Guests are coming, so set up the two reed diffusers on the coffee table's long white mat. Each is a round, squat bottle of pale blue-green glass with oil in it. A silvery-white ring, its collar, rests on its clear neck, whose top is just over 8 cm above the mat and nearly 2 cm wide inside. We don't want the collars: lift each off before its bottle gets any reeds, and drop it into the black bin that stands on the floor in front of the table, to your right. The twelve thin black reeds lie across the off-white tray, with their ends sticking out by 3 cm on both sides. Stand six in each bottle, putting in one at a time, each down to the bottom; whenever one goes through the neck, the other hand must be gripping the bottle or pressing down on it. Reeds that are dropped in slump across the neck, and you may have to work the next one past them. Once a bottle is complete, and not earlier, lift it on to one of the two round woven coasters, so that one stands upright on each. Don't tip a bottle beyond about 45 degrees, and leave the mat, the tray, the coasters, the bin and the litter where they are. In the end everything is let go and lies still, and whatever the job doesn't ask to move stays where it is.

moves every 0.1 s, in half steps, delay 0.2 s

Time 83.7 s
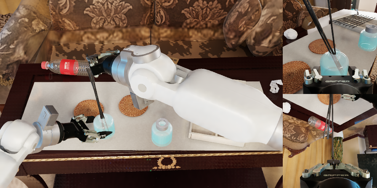C547 R462647423442542570423499437002e585621326 L471717418571549550558500418068e384680296

R504532502e503504501
R502526499
R501520497
R503524498
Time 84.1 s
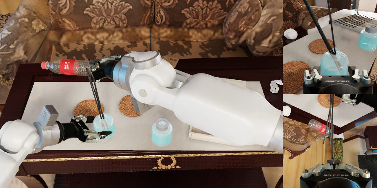C547 R462651423442542570422499437002e585622326 L471717418571549550558500418068e384680296

R504528500
R504532500
R503532501
R503532501
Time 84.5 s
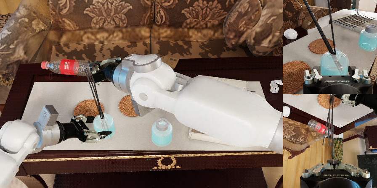C547 R462652422442542570423499437002e586622326 L471717418571549550558500418068e384680296

R504532500
R504532500
R504532500
R504530500
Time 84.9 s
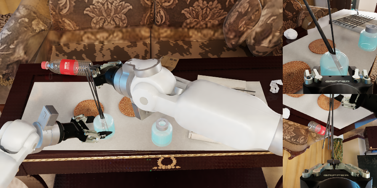C547 R463655422442542570423499437002e586624326 L471717418571549550558500418068e384680296

R504530500
R503530501
R503532501
R504532500
